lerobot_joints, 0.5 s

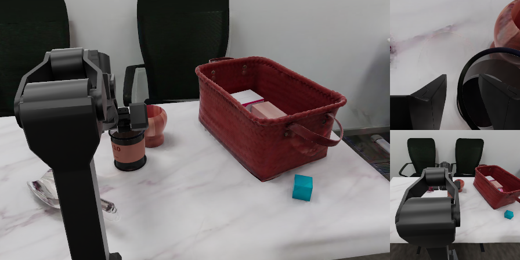R joints -19 101 67 -13 1 0, 444 -152 103, 64 -23 -73, -33 -94 1, 31. Camera -263 9 529, 74 -42 -53, -49 -87 0
{"j1.pos": -18.6, "j2.pos": 101.0, "j3.pos": 66.6, "j4.pos": -12.7, "j5.pos": 0.7, "j6.pos": 0.0, "grip.pos": 36}

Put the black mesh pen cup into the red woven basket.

{"j1.pos": -18.9, "j2.pos": 102.1, "j3.pos": 66.4, "j4.pos": -11.3, "j5.pos": 0.2, "j6.pos": 0.0, "grip.pos": 0}
